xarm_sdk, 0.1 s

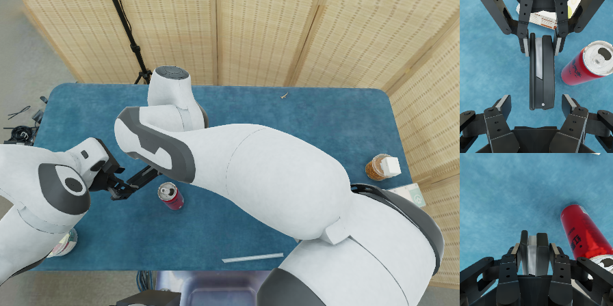R 454 244 142, -31 26 -91, -68 -73 2, 36. L 395 314 166, 25 -28 -93, -70 -72 3, 64. Camera 209 17 840, 40 1 -92, 9 -100 2
right.set_servo_cartesian([454.2, 244.3, 142.5, 178.5, 24.0, -43.8])
right.set_gripper_position(361)
left.set_servo_cartesian([395.3, 314.1, 166.1, 178.4, -22.2, -43.5])
left.set_gripper_position(644)

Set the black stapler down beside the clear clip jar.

right.set_servo_cartesian([460.3, 255.8, 143.8, 179.8, 25.2, -44.3])
right.set_gripper_position(0)
left.set_servo_cartesian([403.3, 312.5, 153.9, 180.0, -22.0, -44.0])
left.set_gripper_position(642)
